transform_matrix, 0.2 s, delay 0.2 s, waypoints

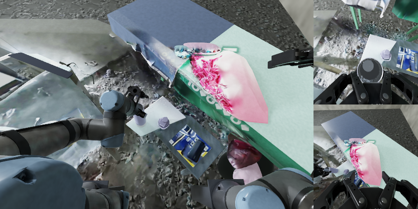R 370 -363 593, 50 1 -87, 1 -100 -1, 87. L 410 106 195, 30 -17 -94, -50 -87 0, 66. Camera 73 9 917, 46 -1 -89, -1 -100 0
right matrix: 0.868 0.014 0.496 0.370 0.009 -1.000 0.012 -0.363 0.496 -0.006 -0.868 0.593; gripper: 0.087
left matrix: 0.814 -0.498 0.298 0.410 -0.468 -0.867 -0.171 0.106 0.344 0.000 -0.939 0.195; gripper: 0.066

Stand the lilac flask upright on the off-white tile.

left matrix: 0.817 -0.495 0.296 0.410 -0.464 -0.869 -0.172 0.106 0.342 0.003 -0.940 0.189; gripper: 0.026
